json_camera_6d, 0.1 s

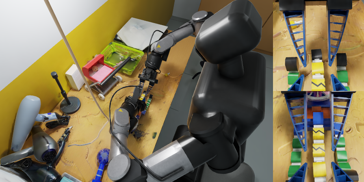R 44 11 984, -29 94 18, -92 -33 23, 31. L 27 41 961, 37 -38 84, 91 34 -25, 34. Camera 866, 0 -59 -81
{"right": {"position": [0.044, 0.011, 0.984], "rotation": [-0.277, 0.100, -0.956, -0.917, -0.326, 0.231], "gripper": 0.031}, "left": {"position": [0.027, 0.041, 0.961], "rotation": [0.190, -0.860, -0.473, 0.908, 0.337, -0.250], "gripper": 0.034}}

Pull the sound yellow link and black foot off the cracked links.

{"right": {"position": [0.044, 0.014, 0.988], "rotation": [-0.271, 0.102, -0.957, -0.920, -0.321, 0.226], "gripper": 0.032}, "left": {"position": [0.027, 0.044, 0.964], "rotation": [0.186, -0.862, -0.472, 0.911, 0.332, -0.246], "gripper": 0.034}}
